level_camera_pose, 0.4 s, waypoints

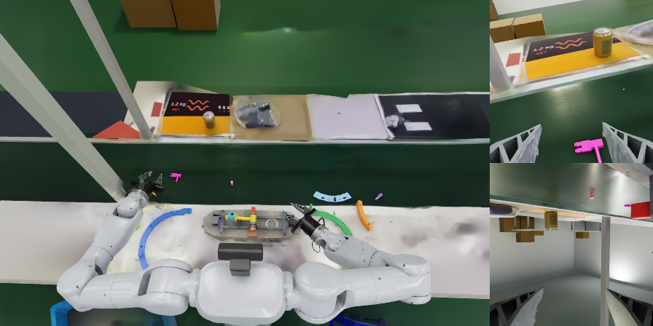R 161 1156 494, -68 14 72, -73 -1 -69, 45. L -430 1131 652, 14 41 90, 97 12 -21, 45. Camera 1317, -2 85 53, 100 2 0
R540789373432514572427499431045 L392783413514541590597512479045

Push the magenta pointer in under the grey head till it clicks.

R540789374432514572427499431045 L402820418508550586600501490046
